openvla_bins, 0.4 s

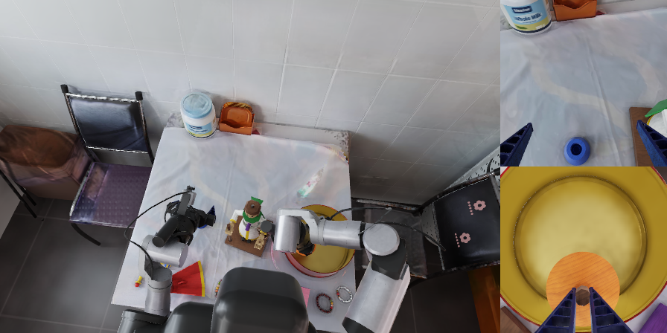R 205 272 1139, 41 28 87, 40 80 -45, 15. L -183 132 1117, 22 -40 89, 96 26 -12, 103. Camera 1264, 2 -49 -87

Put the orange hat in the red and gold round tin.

127 148 165 129 128 128 20 128 128 128 128 128 128 255
